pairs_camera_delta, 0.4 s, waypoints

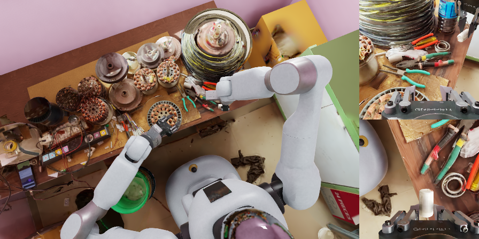R 224 -68 1246, 12 16 98, -1 -99 16, 24. L -16 -5 1179, 50 -42 76, 72 68 -11, 43. Camera 1735, 0 -16 -99

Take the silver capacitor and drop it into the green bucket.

R: position x=-107 y=+9 z=+9 rotation rx=-5.5 ry=-17.8 rz=-11.2 grip=-24 | L: position x=+0 y=+0 z=+0 grip=-1
